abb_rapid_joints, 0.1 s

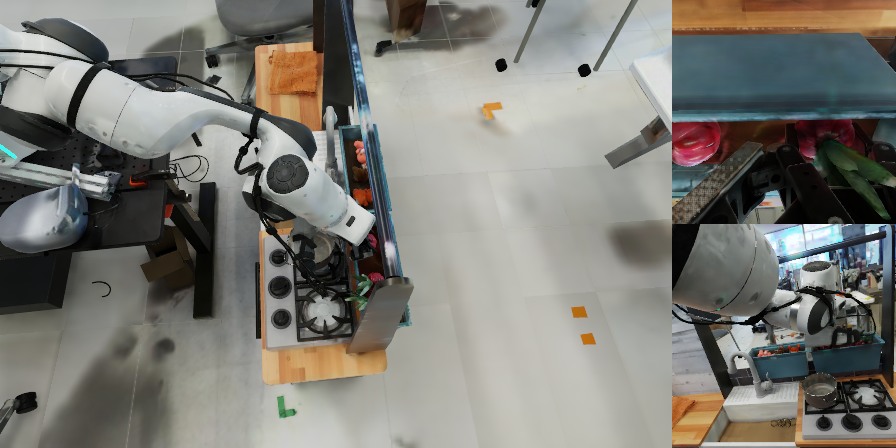R joints -32 84 21 -39 -9 146 -29, 826 -317 265, 46 2 -89, -3 100 0, 42. Camera 717 -680 1100, 4 44 -90, 100 -7 1
MoveAbsJ [-31.6,84.1,20.5,-38.9,-8.9,146.2,-29.1], vmax, fine, tool0;
g_MoveTo 41.6;

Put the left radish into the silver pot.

MoveAbsJ [-31.7,83.5,20.2,-40.2,-9.0,147.1,-28.4], vmax, fine, tool0;
g_MoveTo 1.6;
